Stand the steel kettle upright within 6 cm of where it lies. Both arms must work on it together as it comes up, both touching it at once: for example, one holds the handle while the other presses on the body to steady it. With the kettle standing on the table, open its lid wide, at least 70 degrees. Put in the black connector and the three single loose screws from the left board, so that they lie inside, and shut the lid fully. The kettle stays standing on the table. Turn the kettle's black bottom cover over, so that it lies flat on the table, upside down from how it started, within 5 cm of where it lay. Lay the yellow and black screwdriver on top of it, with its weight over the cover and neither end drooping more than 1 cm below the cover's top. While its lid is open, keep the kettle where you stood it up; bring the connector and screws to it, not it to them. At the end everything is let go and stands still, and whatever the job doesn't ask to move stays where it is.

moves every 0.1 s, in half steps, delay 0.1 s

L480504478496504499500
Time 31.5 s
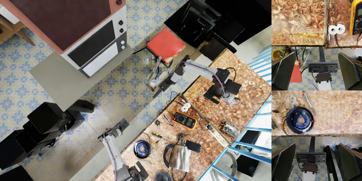C579 R499739164530589465425499434087 L634737289532588465426500433087

L458510454493508496500
L413518423487528496495
L383514405480544495495
L367514399476552494488
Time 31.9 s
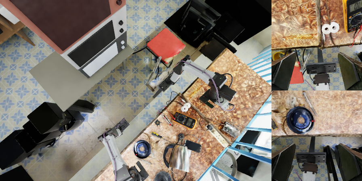C579 R499739164530589465425499434087 L625742281526589462418499442084

L366518395474554495491
L363526392474554498487
L364528387475554501492
L361528388473552502488
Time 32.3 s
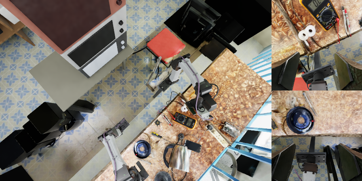C579 R499739164530589465425499434087 L601749265511586450404497474069

L360526386472552504492
L357532383473554505488
L355540382478554506492
L353548382480556506488
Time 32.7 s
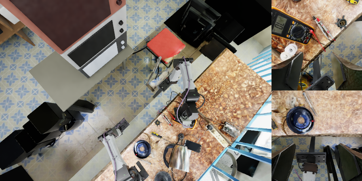C579 R499739164530589465425499434087 L581755252496582443400497502057

L349550386480560506492
L350550391480562506488
L349552395480566506492
L349550395478568506490
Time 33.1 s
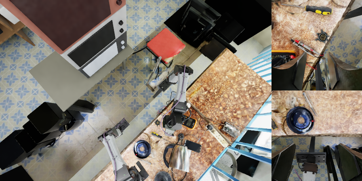C579 R499739164530589465425499434087 L556769234476580445406495534041

L347540391475572509494
L352532395475572509494
L357532400476572511500
L372536414479566508500
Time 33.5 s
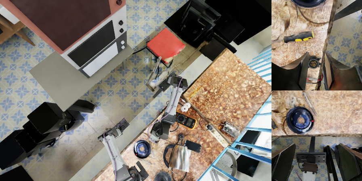C579 R499739164530589465425499434087 L537780221460578452420495559032

L382538427482564508500
L398538436485554507500
L407536442487548507500
L422536454493536507500
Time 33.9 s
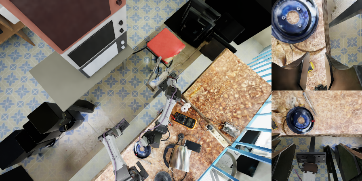C579 R499739164530589465425499434087 L519790206446574461441500581031

L433536464497526506500
L441536477502516504500
L446536482502512504500
L459526494504510504500
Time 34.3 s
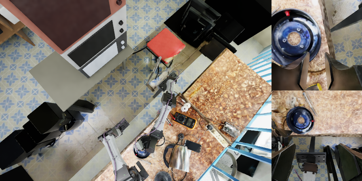C579 R499739164530589465425499434087 L511795198441572463449503586031

L472516504504508504500
L482508508506508503500
L486502509504506504500
L486504509504506504500
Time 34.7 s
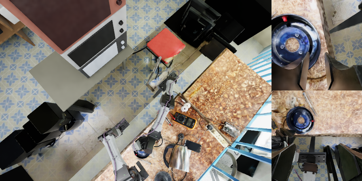C579 R499739164530589465425499434087 L508798196440572463450503587031

L486508509504506504500
L487508507504506501500
L490506507504504501500
L493504507
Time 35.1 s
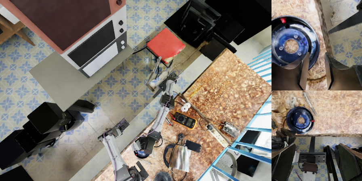C579 R499739164530589465425499434087 L507798196439571465451501587031

L497502506
hold
hold
hold
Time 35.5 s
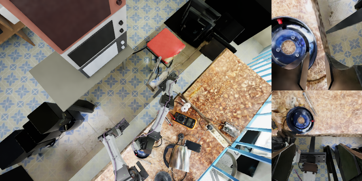C579 R499739164530589465425499434087 L506798197438571467452500588031

hold
L497510497
L496520496
L493530496
L490534493
L491528492
L494526492
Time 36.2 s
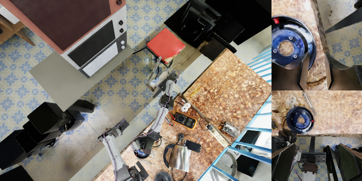C579 R499739164530589465425499434087 L505801198439572468453499588031

L497524492
L498522490
L498526493
L498526493
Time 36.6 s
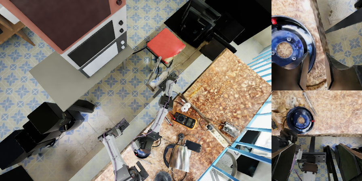C579 R499739164530589465425499434087 L505803197438572468453499588031

L500528494
L501530496
L501524496
L500520494
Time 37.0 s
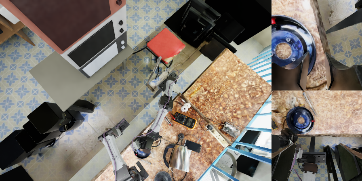C579 R499739164530589465425499434087 L505805197438572468453500588031

L500516494
L500516494
L501516496
L501516496
L500514497
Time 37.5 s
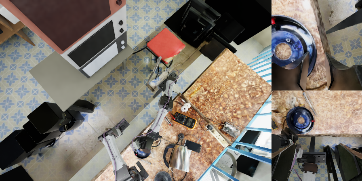C579 R499739164530589465425499434087 L505806197438572467453500588031

L500508497
L500502497
hold
hold
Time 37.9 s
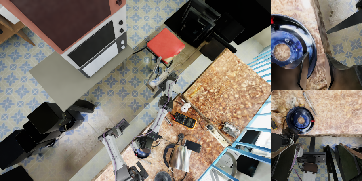C579 R499739164530589465425499434087 L505807197438571467453500588031

hold
hold
L503500500500500500470
L503500500500500500470
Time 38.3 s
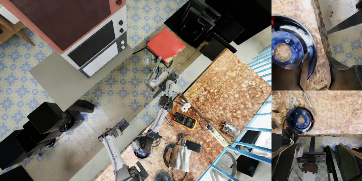C579 R499739164530589465425499434087 L505807197438571467453500588023

L503500500500500500485
L504502504501500499494
L504502504501500499494
L504504504501500499494
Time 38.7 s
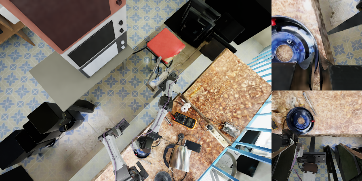C579 R499739164530589465425499434087 L504807196438571466453501588008

L503502506
L503502506
L503502506
L503502506
L503502506
L503502506
L503502506
L503502506
L503470506
L503440506
L509394508504498504494
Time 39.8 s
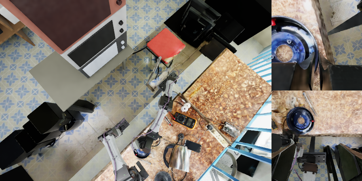C579 R499739164530589465425499434087 L504807196438571466453502588008

L512352508504496510494
L519330512505488530494
L525318521508482546495
L534308519506478561500
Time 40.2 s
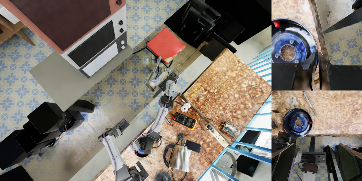C579 R499739164530589465425499434087 L506798199437572470451494587006

L536296506499474571500
R494498527493488490500 L530296501493474577496
R487498551484476482500 L524298504489476578496
R491488574472460468500 L524298504488478580496
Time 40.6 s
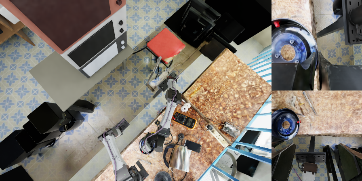C579 R498742166530589466426499433087 L515782204427558465441470575006

R501466578461450454500 L530296506486480578496
R520460574453442447500 L536292506485480577496
R534466571455436446500 L541292509484480575496
R549470571456432447500 L546294513484480575496
